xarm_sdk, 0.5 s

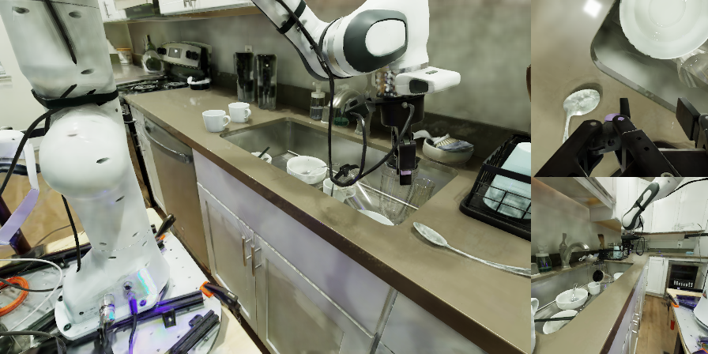R 501 -316 84, 7 -24 -97, 85 53 -7, 49. Camera -27 -498 352, 55 67 -49, 77 -64 -1
arm.set_servo_cartesian([500.9, -316.1, 83.8, -175.9, 14.0, 123.1])
arm.set_gripper_position(470)

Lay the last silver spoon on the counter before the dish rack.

arm.set_servo_cartesian([494.6, -125.5, 78.2, -177.7, 20.7, 124.8])
arm.set_gripper_position(516)
